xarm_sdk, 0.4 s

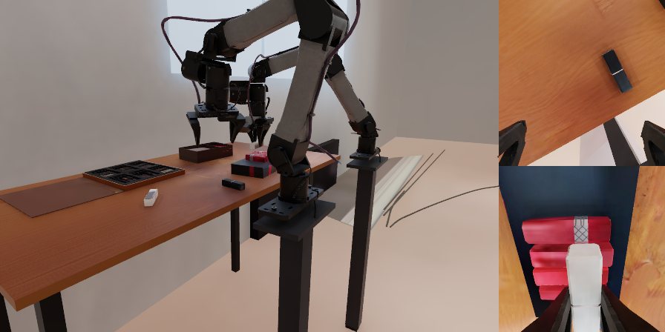R 302 -9 98, 0 0 -100, 99 11 0, 20. L 249 282 153, 21 -14 -97, -57 -82 0, 89. Camera -290 914 287, 54 -80 -24, -83 -56 0
right.set_servo_cartesian([302.5, -9.4, 97.9, 180.0, -0.1, 96.5])
right.set_gripper_position(189)
left.set_servo_cartesian([249.1, 281.8, 152.6, 180.0, -14.6, -35.0])
left.set_gripper_position(848)

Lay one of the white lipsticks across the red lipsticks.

right.set_servo_cartesian([302.5, -7.3, 79.3, 179.9, 0.0, 95.8])
right.set_gripper_position(129)
left.set_servo_cartesian([248.8, 282.1, 152.4, 180.0, -14.6, -34.9])
left.set_gripper_position(846)
